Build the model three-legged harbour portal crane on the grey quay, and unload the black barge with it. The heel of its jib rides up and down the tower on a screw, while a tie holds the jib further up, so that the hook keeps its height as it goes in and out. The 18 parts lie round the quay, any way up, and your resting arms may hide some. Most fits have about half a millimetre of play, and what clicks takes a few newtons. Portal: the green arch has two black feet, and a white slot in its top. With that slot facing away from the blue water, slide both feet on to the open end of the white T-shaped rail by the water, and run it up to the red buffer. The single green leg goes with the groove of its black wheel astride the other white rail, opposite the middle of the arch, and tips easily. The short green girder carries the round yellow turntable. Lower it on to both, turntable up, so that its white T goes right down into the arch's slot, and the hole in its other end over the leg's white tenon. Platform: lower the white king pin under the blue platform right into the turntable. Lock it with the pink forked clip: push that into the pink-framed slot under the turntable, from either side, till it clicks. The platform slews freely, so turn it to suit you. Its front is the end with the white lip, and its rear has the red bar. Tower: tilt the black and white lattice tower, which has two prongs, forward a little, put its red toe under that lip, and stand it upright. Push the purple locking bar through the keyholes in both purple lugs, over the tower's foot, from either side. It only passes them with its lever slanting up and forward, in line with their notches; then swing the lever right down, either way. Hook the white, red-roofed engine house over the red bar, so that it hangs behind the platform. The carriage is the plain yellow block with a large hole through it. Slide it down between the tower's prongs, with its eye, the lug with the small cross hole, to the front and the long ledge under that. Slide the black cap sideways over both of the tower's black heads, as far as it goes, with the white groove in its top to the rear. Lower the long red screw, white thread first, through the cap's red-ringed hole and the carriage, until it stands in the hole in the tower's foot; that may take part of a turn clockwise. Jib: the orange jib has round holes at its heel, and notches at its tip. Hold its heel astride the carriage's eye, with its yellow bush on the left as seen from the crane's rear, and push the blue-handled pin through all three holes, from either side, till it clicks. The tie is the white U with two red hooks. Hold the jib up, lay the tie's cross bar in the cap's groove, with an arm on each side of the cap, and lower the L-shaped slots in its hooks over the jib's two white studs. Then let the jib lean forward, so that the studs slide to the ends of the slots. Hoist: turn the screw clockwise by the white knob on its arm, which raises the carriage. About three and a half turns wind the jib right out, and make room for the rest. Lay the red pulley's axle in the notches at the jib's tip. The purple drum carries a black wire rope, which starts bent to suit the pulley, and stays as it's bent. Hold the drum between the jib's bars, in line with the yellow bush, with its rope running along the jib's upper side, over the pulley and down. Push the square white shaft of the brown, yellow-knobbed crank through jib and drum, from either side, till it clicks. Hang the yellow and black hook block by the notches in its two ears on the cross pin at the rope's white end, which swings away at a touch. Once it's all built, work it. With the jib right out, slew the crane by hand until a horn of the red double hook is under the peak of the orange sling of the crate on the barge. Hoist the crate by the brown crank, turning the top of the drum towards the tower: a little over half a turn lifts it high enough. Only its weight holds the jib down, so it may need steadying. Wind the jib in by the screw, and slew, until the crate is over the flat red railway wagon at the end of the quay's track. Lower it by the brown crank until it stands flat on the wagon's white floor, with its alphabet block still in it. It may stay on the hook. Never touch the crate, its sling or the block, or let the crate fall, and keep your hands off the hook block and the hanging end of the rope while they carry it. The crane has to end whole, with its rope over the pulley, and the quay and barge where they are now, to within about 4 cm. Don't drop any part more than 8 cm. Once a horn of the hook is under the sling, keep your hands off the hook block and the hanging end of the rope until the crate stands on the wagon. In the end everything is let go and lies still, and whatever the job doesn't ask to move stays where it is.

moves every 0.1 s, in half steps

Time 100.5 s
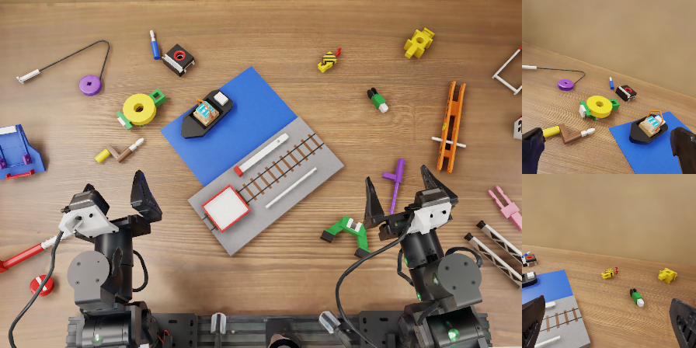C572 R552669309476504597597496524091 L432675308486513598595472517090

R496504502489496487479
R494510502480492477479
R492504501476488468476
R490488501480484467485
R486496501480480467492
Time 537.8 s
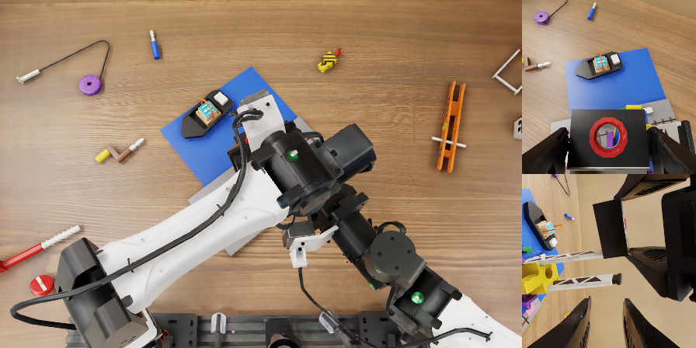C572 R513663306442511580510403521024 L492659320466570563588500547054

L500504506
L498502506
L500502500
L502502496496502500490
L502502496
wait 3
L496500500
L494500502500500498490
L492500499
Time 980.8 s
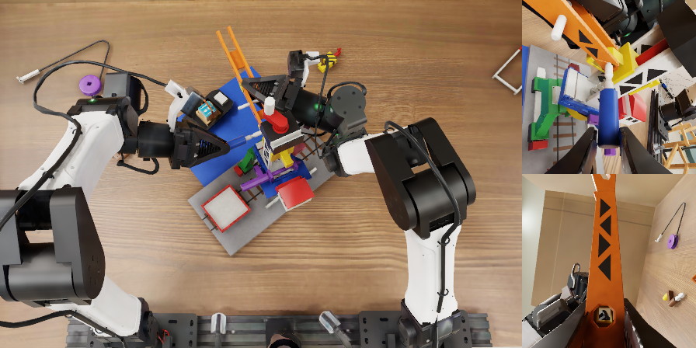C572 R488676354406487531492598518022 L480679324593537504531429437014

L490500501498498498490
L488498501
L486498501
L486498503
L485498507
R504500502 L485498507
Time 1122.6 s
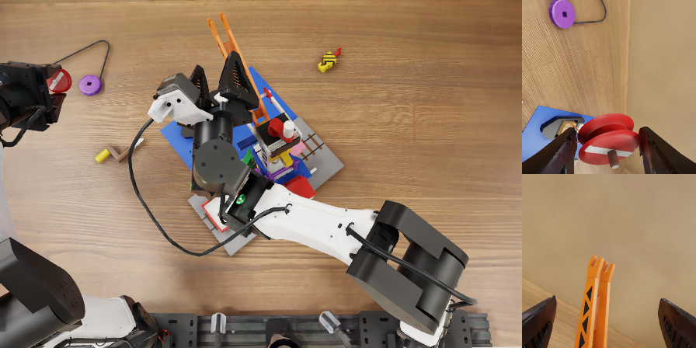C572 R479641344501491600576435494074 L408664349523566572505425566043

L555466544524538504490
L547472539520532503490
L553468538524536504490
L559464540526538506490
L550472534522532504490
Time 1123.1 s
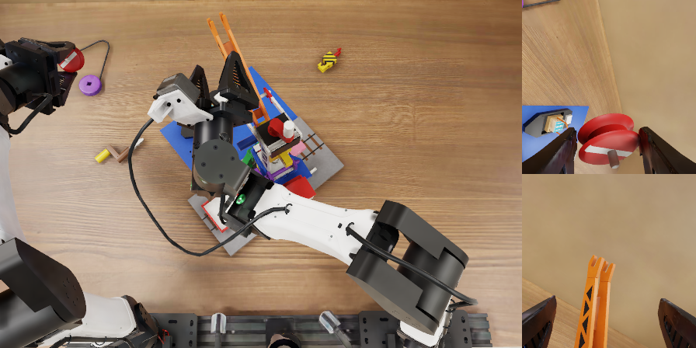C572 R479641344501491600576435494074 L417655355534557575519418553043

L556468532522536504490
L562464532526538506490
L552472528522532504490
L558468526524536504490
L562462524526538504490
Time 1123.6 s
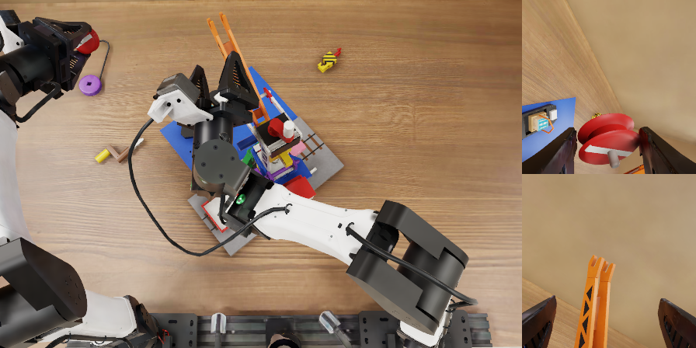C572 R479641344501491600576435494074 L425648359545548575531413538043

L552470524522532504490
L561466520524534504490
L565462519528538506490
L577452517534544506490
L581448514536546507490
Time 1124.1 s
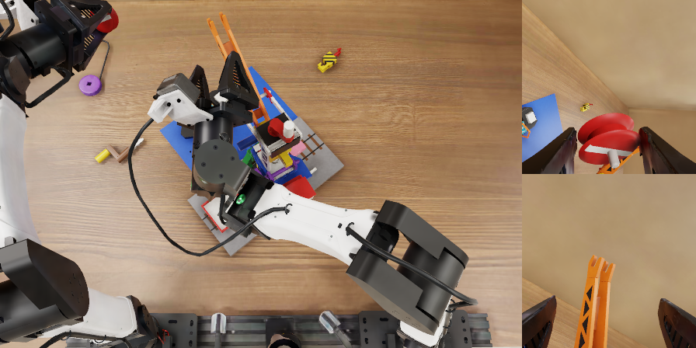C572 R479641344501491600576435494074 L436637362557538573540410515043

L584452510536546507490
L584454506536546507490
L584464504534548506490
L584472506534548506490
L588490510533548508490
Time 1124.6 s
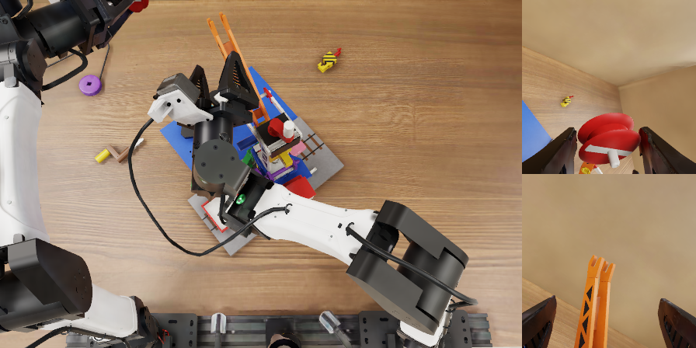C572 R479641344501491600576435494074 L452627363573527563545412485043

L589504514533550508490
L589520518530548508490
L579528520528544506490
L567528515524538506490
L555524510522532504490
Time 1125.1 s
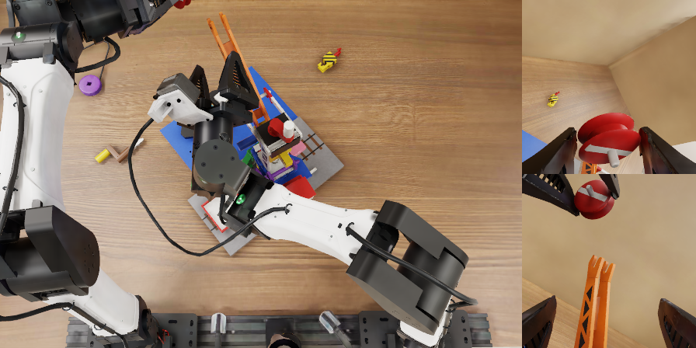C572 R479641344501491600576435494074 L466630366585523547543418461043

L548520507520528501490
L542518507516524501490
L536520507512520499490
L532520506510518499490
L530520506508518499490
